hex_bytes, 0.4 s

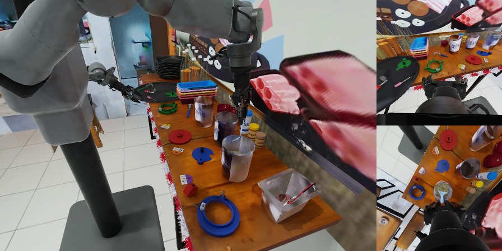R 187 332 558, 14 99 -9, 61 -2 79, 17. L -300 476 1071, 80 60 3, 4 0 -100, 89. Camera 590, 0 53 85, 100 1 0

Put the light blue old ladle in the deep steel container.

5FF75C79280E7EA8B1FFF800800800800800800000
